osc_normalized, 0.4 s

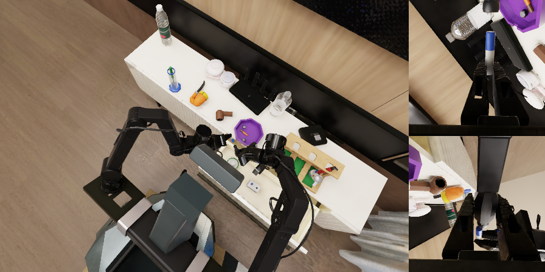R 391 -14 268, -10 71 -70, -95 13 27, 20. L 414 60 313, 85 -33 -41, -16 58 -80, 8. Camera 120 -45 1140, 25 21 -94, 64 -77 0

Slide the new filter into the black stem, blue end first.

[0.000, 0.000, 0.000, 0.000, 0.000, 0.000, 1.00, -0.038, -0.048, -0.023, -0.006, -0.007, 0.003, 1.00]
